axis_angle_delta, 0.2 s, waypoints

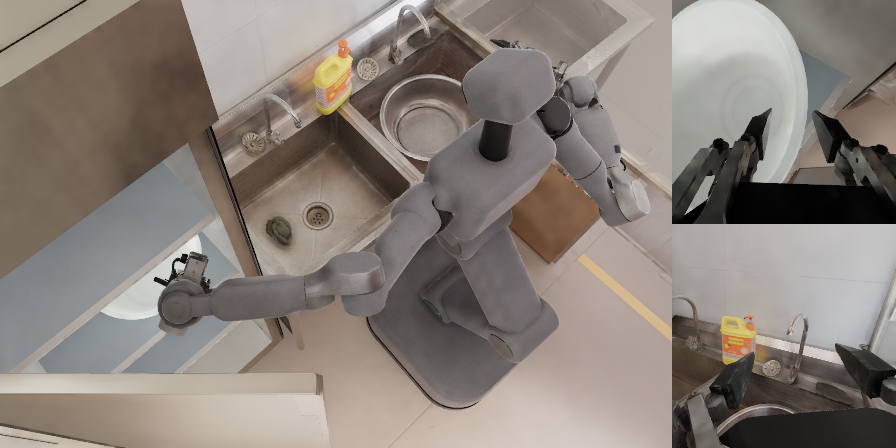R 304 -338 287, 94 35 -1, 34 -91 23, 87. L 260 745 309, 51 -18 -84, -74 -58 -33, 44. Camera -335 768 1673, 32 -26 -91, -63 -77 0

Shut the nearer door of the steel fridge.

right position: 0.0 0.0 0.0; rotation: 0.15 0.77 -0.62 0.1; gripper: 8.8
left position: -0.9 0.5 1.8; rotation: 0.66 -0.74 0.16 0.6; gripper: 4.5
